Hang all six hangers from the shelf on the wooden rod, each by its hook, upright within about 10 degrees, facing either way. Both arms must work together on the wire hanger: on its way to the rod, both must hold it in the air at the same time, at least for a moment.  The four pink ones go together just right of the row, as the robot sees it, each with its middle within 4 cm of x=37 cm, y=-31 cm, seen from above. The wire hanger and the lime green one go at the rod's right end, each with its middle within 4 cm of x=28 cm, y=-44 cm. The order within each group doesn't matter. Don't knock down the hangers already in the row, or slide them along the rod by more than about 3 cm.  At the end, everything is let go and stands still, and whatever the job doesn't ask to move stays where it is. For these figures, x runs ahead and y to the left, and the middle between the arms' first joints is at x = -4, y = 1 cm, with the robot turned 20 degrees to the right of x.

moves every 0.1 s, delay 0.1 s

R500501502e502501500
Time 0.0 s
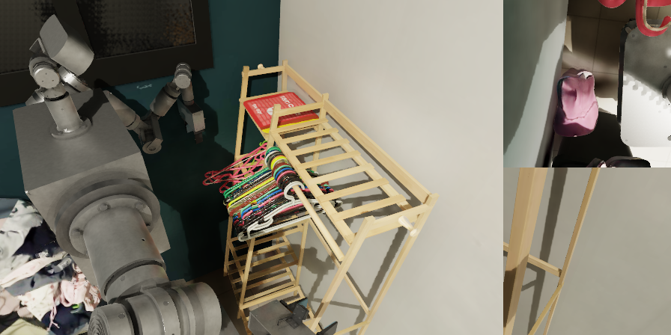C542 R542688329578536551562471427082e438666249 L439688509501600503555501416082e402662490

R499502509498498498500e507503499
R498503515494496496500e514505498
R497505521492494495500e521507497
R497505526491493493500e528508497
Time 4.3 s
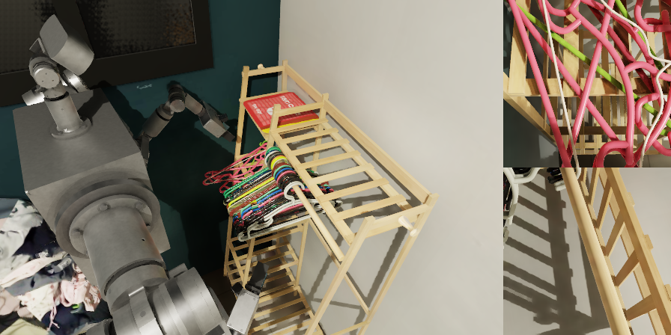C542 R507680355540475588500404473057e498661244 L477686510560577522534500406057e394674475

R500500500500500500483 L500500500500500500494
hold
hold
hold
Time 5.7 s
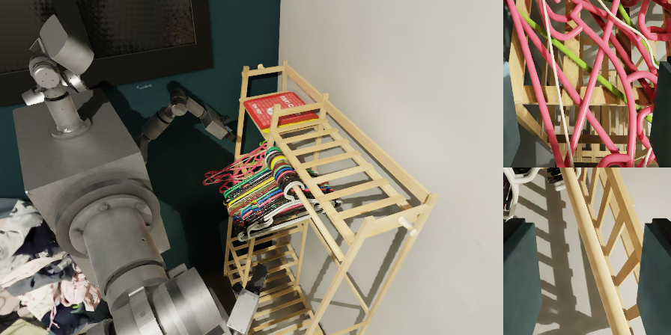C542 R507680355540475588500404473031e498661244 L479690512562575524538498408042e391676473

L505531509499493495500e483509490
L503536509498493496500e482509489
L501538508499494496500e482508489
L498539507499495495500e480509488
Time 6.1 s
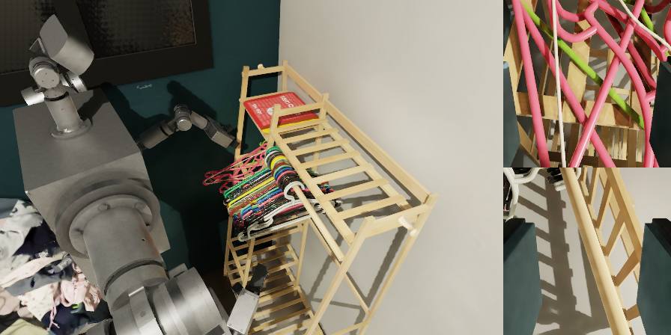C542 R507680355540475588500404473031e498661244 L482702515565570529546494411042e385680469

L496538503499496496500e481508488
L494536502500496496500e482506489
L493532500500497497500e483505490
L492528499499498498500e486504492
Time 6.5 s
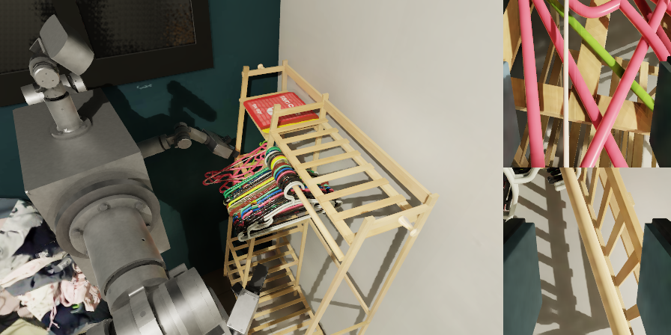C542 R507680355540475588500404473031e498661244 L480719517568565533551490415042e377683464

L494520498499499498500e490503494
L495512499e493502496
L498505499e497501498
hold
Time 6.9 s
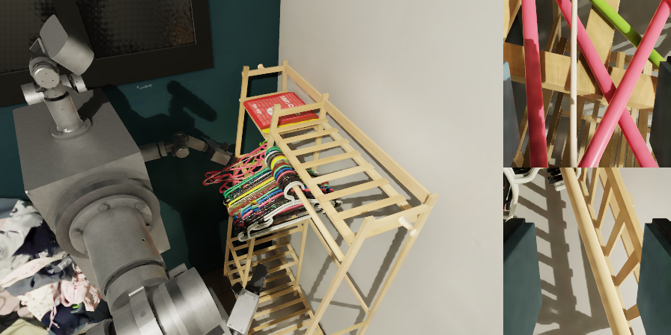C542 R507680355540475588500404473031e498661244 L479724516569564534552488415042e373684462

hold
hold
hold
L503503502500500500472
L506507504500500500472
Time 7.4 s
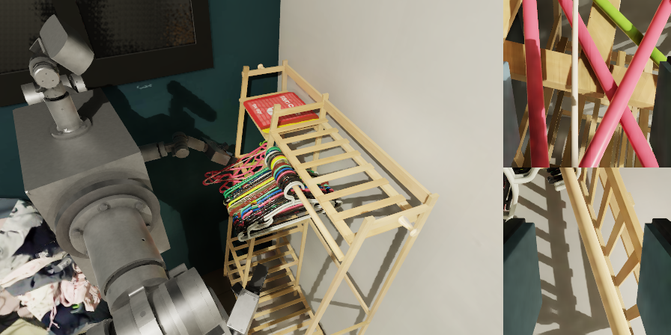C542 R507680355540475588500404473031e498661244 L479725516569564533552489415035e374684462

L505510504500499500486
L505509504
L506509504
L506509504
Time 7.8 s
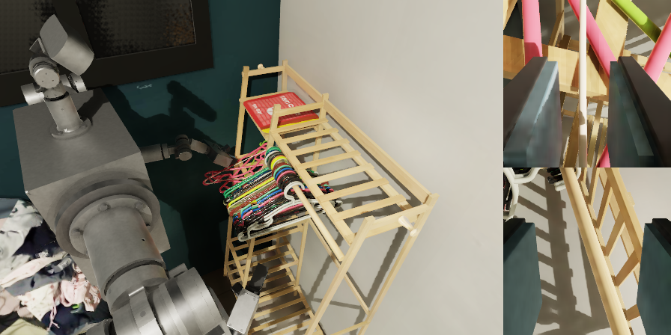C542 R507680355540475588500404473031e498661244 L481729518569564534553489416014e376683463

L507508504
L508507504
L507506503
L506505503
